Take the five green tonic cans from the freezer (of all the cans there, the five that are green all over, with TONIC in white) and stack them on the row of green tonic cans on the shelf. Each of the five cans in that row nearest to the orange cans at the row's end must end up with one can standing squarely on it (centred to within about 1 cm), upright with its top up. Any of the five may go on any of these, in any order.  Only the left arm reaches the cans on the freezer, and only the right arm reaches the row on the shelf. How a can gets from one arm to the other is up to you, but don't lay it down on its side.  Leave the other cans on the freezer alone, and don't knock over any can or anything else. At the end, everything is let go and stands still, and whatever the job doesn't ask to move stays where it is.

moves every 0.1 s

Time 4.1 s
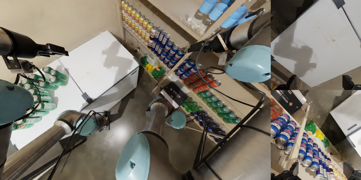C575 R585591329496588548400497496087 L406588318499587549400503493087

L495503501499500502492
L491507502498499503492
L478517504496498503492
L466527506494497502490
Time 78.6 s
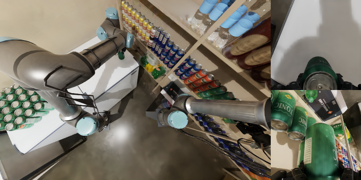C575 R696650237491553584401500490063 L466665390500600500410500544063

R521501522 L500507500
R533501533 L500510500
R542502542 L499513499
R546503549 L499514499
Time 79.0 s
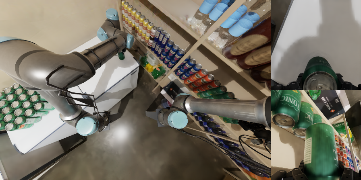C575 R702650243491553584401500490063 L466667391500600500410500544063

R541506545 L499514498
R534509539 L499515499
R523512528 L499514499
R514514518 L499513499
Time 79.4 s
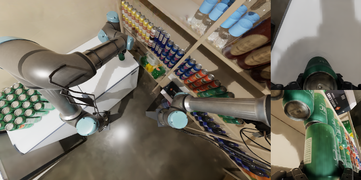C575 R711652253491553584401500490063 L466670391500600500410500544063

R508511510 L499510499
R504508505 L499507499
R501505503 L499504499
R500503501 L499503499
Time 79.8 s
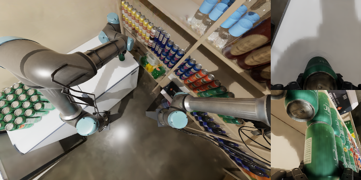C575 R713654254491553584401500490063 L466671391500600500410500544063

R500502501 L499502499
hold
hold
hold
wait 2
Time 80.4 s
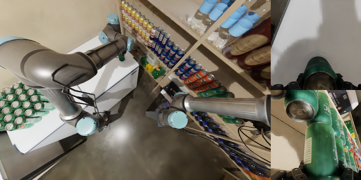C575 R713655255491553584401500490063 L466672390500600500410500545063

R499499500500500500519 L500499500500500500517
R499499500500500500519 L500499500500500500517
R499499500500500500519 L500498500500500500517
R499499500500500500519 L500498500500500500517
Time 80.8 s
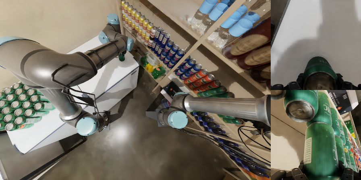C575 R712655255491553584401500490071 L465672390500600499410500545069

R500496494500500500518 L500496500500500500517
R501493489 L500493500
R503483473 L500484500
R505474459 L500477500
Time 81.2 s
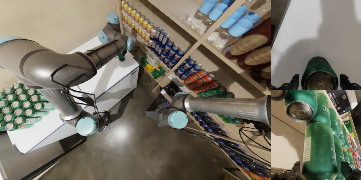C575 R712653252491553584401499490082 L465671390500600499410500545079

R501469448500498499500 L500465501
R497466441500496499500 L500455501
R477473443500487500500 L498443499
R460480447500479500500 L496433497
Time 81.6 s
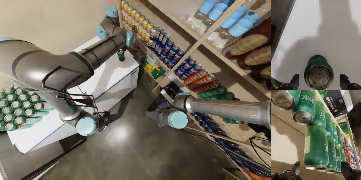C575 R711645239488553584401500486082 L465661390500600499410500545079

R435487453500469500500 L489430491
R415492458501461500500 L482429486
R403495477501460500500 L470436478
R396496495501462500500 L460443471
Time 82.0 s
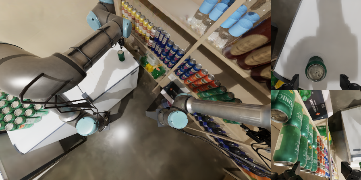C575 R693643230465553577409500458082 L461644387500600499410500545079

R398496523501470500500 L451455465
R402497546500477500500 L444465459
R409498565500484500500 L440473456
R414499577500489500500 L438478454
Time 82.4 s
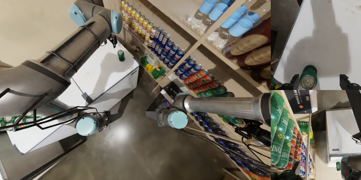C575 R669642239449553568420500440082 L449635378500600500410500545079

R417500584500492500500 L436480453
R419500587500494500500 L436482452
R420500589500495500500 L436482452
R420500589500496500500 L436483452
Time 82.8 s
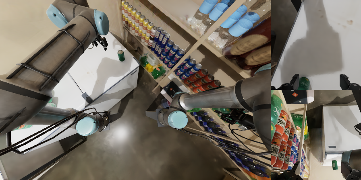C575 R650642260445553565424500435082 L433630367500600500410500545079

R420500590500496500500 L440484455
R420501590500496500500 L444485458
R420501590500496500500 L452487464
R420501590500495500500 L459489469
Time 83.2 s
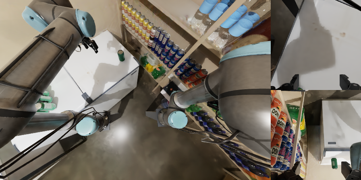C575 R631642282443553563426500433082 L420626357500600500410500544079

R420500589500495500500 L469492477
R420500589500495500500 L477495483
R419500589500496500500 L486497489
R419500589500496500500 L492499493
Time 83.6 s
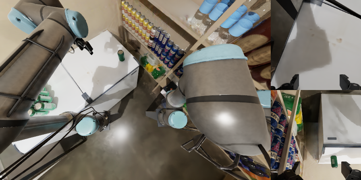C575 R612642304441553561429500430082 L413624353500600500410500544079

R417501587500496500500 L496500496
R415501585500496500500 L498500498
R412502582500495500500
R409503580501495500500
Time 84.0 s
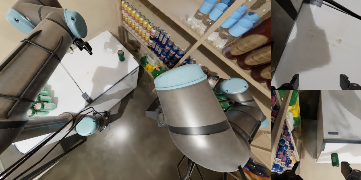C575 R592642325439553558431500428082 L413624352500600500410500545079

R405505576501495500500
R403506573501495500500
R401507567501495500500
R401508562501495501500
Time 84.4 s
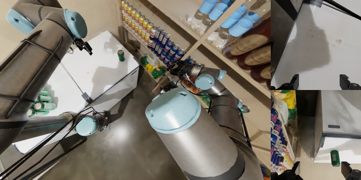C575 R571644343437554556434500425082 L413624352500600499410500545079

R400510557501495501500
R399511553501496501500
R396514549501496501500
R392516547500496501500
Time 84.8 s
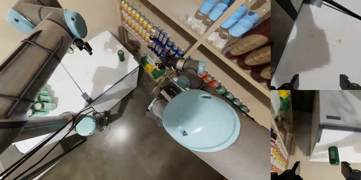C575 R548647356435554554437500423082 L413624352500600499410500545079

R388518544500496501500
R386519542500495501500
R385521541501495501500
R385522539501495501500
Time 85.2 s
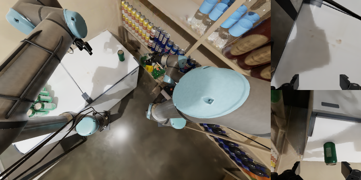C575 R521652367433554551440500420082 L413624352500600499410500545079

R385522539501496501500
R386523538501496500500
R396521535500496500500
R405519532500497500500
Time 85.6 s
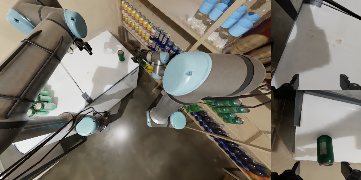C575 R495657376431553549443500418082 L413624352500600499410500545079

R426515525
R443512519
R463508512
R478505507
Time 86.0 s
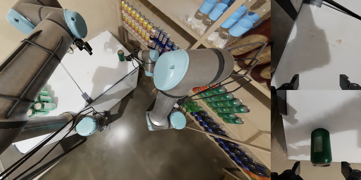C575 R480660381430553548444500417082 L413624352500600499410500545079

R488503504
R494502502
R498501501
hold
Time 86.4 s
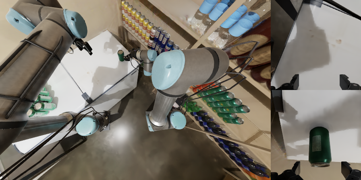C575 R478660382430553548444500417082 L413624352500600499410500545079

hold
R502500500
R502500500
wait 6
R495502503
R490506505
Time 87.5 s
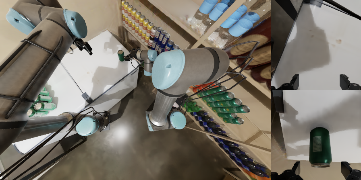C575 R478660382430553548444500417082 L413624352500600499410500545079

R478514512
R468522518
R463527522
R460529524
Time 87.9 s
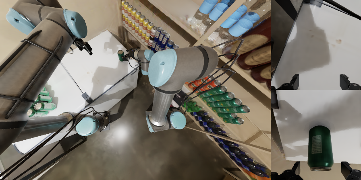C575 R472664386430553548444500417082 L413624352500600500410500545079

R465527522
R470524519
R479517513
R486511508
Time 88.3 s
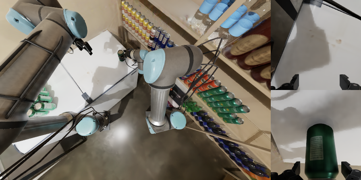C575 R465670390430553548444500417082 L413624352500600500410500545079

R492507505
R496504503
R498503501
hold
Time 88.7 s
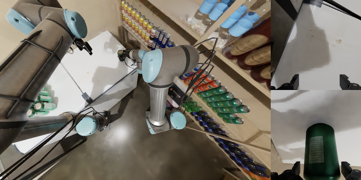C575 R463671392430553548444500417082 L413624352500600500410500545079

hold
hold
hold
hold
hold
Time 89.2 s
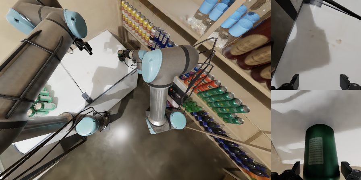C575 R463672391430553548444500417082 L413624352500600500410500544079

R501498500
R501498501
R500498501
hold
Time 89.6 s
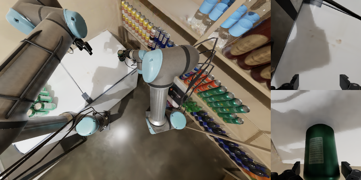C575 R463671391430553548444500417082 L413624352500600500410500544079

hold
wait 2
R500500500500499500460
R500500500500499500460
R500500500500499500460
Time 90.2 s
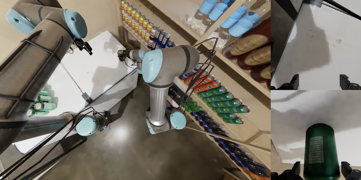C575 R463671391430553547444500417076 L413624352500600500410500544079

hold
R500500500500500500460
R500500500500500500460
R500494500500500500460
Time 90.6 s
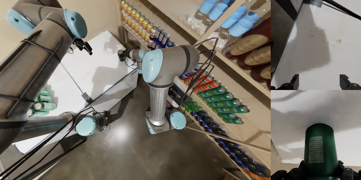C575 R463671391430553547445500417063 L413624352500600500410500544079

R500488500500500500460
R501472500
R501457499
R512451495
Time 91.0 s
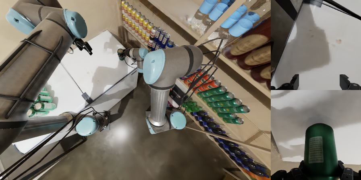C575 R463666391430553547445500417063 L413624352500600500410500544079

R523448490500501500490
R546458481
R565467473500503500490
R583475466500503500490
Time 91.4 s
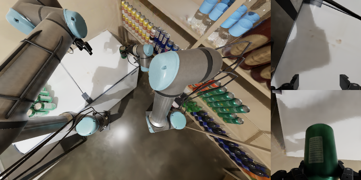C575 R473655388430554548444500417063 L413624352500600500410500544079

R595481461500504500490
R602483458500504501490
R605485457500504501490
R607486456501504501490
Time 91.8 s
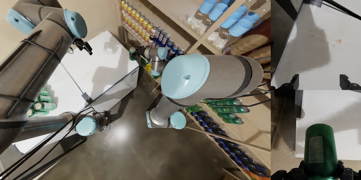C575 R497651379432553550441500419063 L413624352500600500410500544079

R607486455501504500490
R607486455501504500490
R607486454500504500490
R606487453500504500490
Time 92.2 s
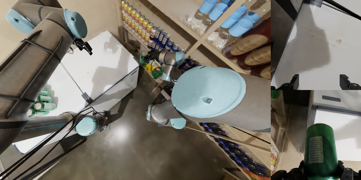C575 R523647368434554552438500421063 L413624352500600500410500544079

R605488451500504501490
R602489449500504501490
R599490447501504501490
R596491444501504501490
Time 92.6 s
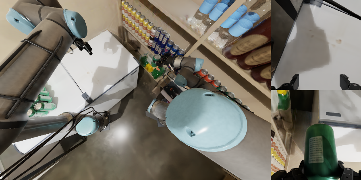C575 R549645357435554554436500423063 L413624352500600500410500544079

R593492442501504501490
R592493437501504501490
R591493434501504501490
R590494429501504501490
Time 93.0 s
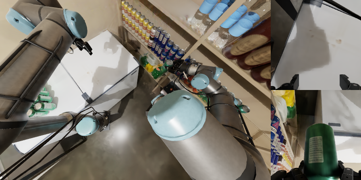C575 R572644342437554556433500426063 L413624352500600500410500544079

R588494426501504501490
R586495422501504501490
R584496420501504501490
R581498417501505500490
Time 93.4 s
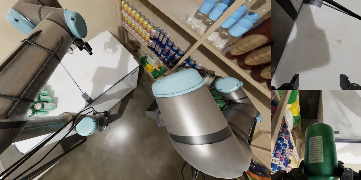C575 R594643324439553559431500428063 L413624352500600500410500544079

R580500414500505500490
R578501412500505500490
R578502411500504501490
R578503411500504501490
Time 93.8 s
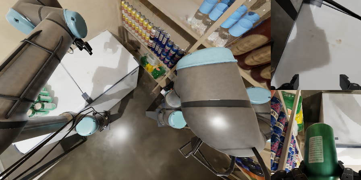C575 R613643304442553561428500431063 L413624352500600500410500544079

R578504410500504501490
R578504410500505500490
R578505410500505500490
R578505410500505500490
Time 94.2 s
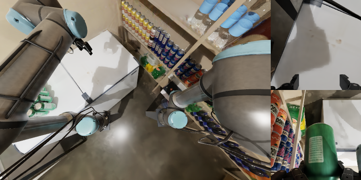C575 R632644282444553563425500434063 L413624352500600500410500544079

R578505410500505500490
R578505410500505500490
R579505411500505500490
R581506413500508501490
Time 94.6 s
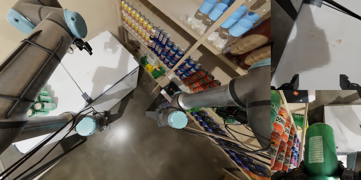C575 R652645261447553566422500437063 L413624352500600500410500544079

R583507415500511501490
R587508420500516501490
R591509424500521500490
R596510431500528500490
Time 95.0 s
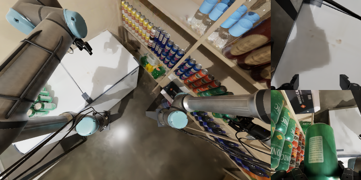C575 R672646242455553572415500447063 L413624352500600499410500544079

R599511437500534500490
R594511447500536500490
R588511455501537500490
R570509466501530500490
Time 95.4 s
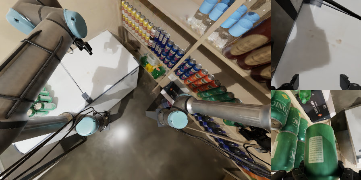C575 R695649229477553582404500473063 L413624352500600499410500544079

R554507475501524500490
R535504484500516500490
R521503491500509500490
R511502495500505500490
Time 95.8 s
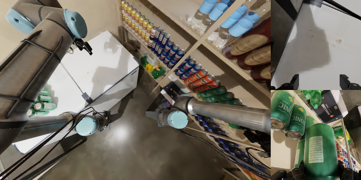C575 R705650224491553584401500489063 L413624352500600499410500544079

R506502498
R503501499
R502501499
hold
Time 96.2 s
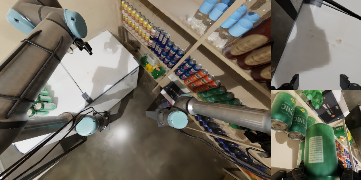C575 R706650223492553584400500490063 L413624352500600499410500544079

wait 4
R504500505
R508500509
R521500522
R534501534
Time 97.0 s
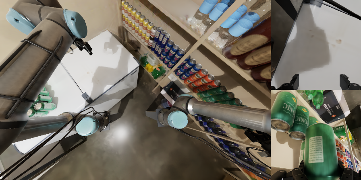C575 R708650225492553584400500490063 L413624352500600499410500544079

R542501543
R547502550
R541506546
R534509540
